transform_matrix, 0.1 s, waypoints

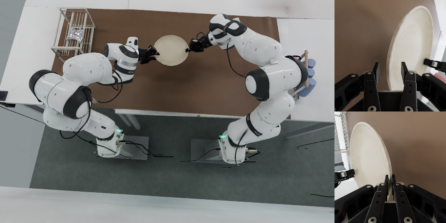R 515 -81 124, -6 76 -65, 5 -65 -76, 8. L 460 117 127, 38 -66 -65, 32 -56 76, 41. Camera -222 12 1168, 30 1 -95, 5 -100 0
right matrix: 0.997 0.050 -0.059 0.515 0.077 -0.649 0.757 -0.081 0.000 -0.760 -0.651 0.124; gripper: 0.008
left matrix: 0.868 0.324 0.376 0.460 0.496 -0.561 -0.662 0.117 -0.004 0.761 -0.648 0.127; gripper: 0.041

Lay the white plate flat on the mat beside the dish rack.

right matrix: 0.997 0.051 -0.060 0.514 0.079 -0.651 0.755 -0.082 -0.001 -0.758 -0.653 0.124; gripper: 0.000
left matrix: 0.869 0.326 0.372 0.458 0.494 -0.561 -0.664 0.118 -0.007 0.761 -0.649 0.126; gripper: 0.042
